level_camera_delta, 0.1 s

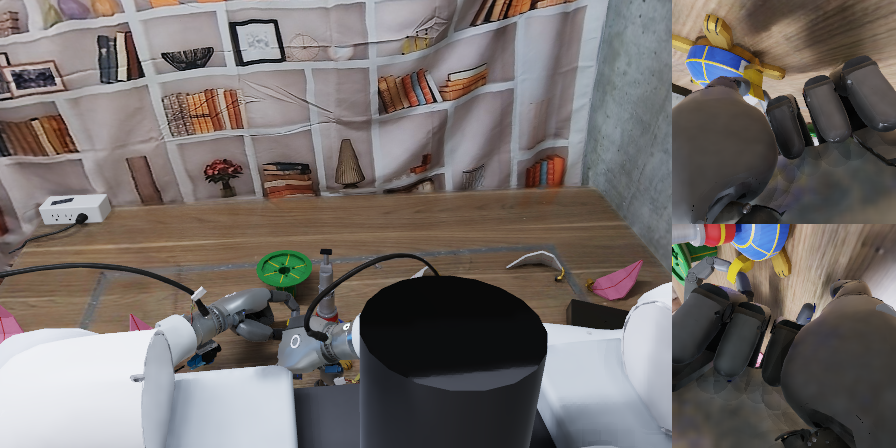R -47 770 595, 12 93 34, 89 5 -45, 24, tips -31 -155 226, -28 -185 226, -7 -148 128, 12 -151 122, 32 -151 116. L -77 764 719, 71 70 3, 0 -3 100, 13, tips -37 157 227, -38 178 228, -12 147 136, 10 150 133, 29 151 125. Camera 813, 0 59 81, 100 0 0

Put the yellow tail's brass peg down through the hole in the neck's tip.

R500500500500500500502t500499500i500501500 L500500500500500500487t500500500i500500500
